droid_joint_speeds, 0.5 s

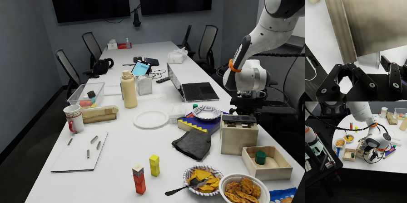R joints -37 49 -4 -106 14 145 19, 437 -365 27, -6 18 -98, 96 28 -1, 67. Camera 86 540 625, 68 -61 -42, -70 -71 -8

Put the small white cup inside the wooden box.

[0.00, 0.00, 0.00, 0.00, -0.01, 0.00, 0.00, 0.23]
